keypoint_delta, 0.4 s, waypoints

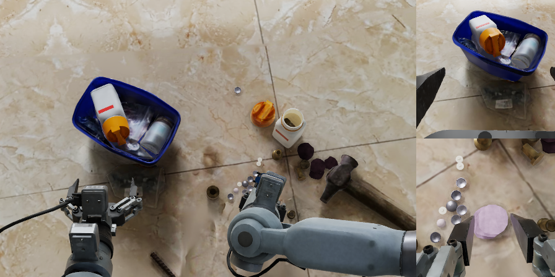R 123 1401 293, 14 91 40, 94 0 -34, 41. L -193 1223 292, -1 59 81, 100 -1 1, 101. Camera 1436, 0 96 29, 100 0 0

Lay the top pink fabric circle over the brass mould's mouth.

R502518499496500501505500497
